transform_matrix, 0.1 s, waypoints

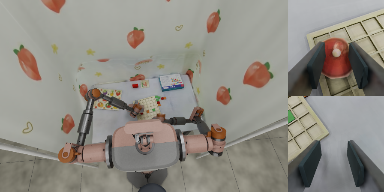R 301 -169 54, 48 -21 -85, -41 -91 -1, 34. L 468 39 28, 64 -11 -76, -18 -98 -1, 30. Camera -141 5 1346, 46 -2 -89, -8 -100 -2
right matrix: 0.776 -0.411 0.479 0.301 -0.353 -0.912 -0.211 -0.169 0.523 -0.005 -0.852 0.054; gripper: 0.034
left matrix: 0.748 -0.182 0.639 0.468 -0.145 -0.983 -0.110 0.039 0.648 -0.010 -0.762 0.028; gripper: 0.030

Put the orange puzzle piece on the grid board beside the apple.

right matrix: 0.772 -0.422 0.475 0.301 -0.367 -0.907 -0.209 -0.168 0.518 -0.013 -0.855 0.054; gripper: 0.033
left matrix: 0.752 -0.162 0.639 0.468 -0.125 -0.987 -0.104 0.039 0.647 -0.002 -0.762 0.028
